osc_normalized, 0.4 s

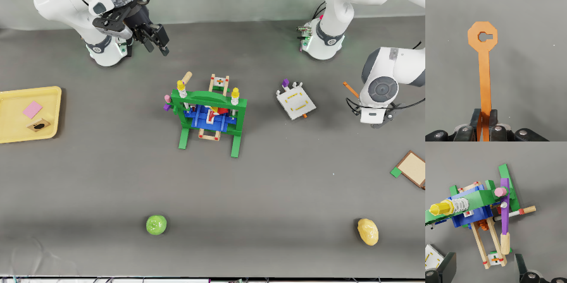R 311 -153 419, 15 27 -95, -48 -82 -31, 60. L 358 622 114, -30 39 -87, 50 -71 -49, 10. Camera 827 39 1061, -32 -4 -95, 0 100 -4

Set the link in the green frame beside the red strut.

[0.000, 0.000, 0.000, 0.000, 0.000, 0.000, -0.42, -0.025, -0.174, 0.044, 0.032, 0.147, -0.431, 1.00]
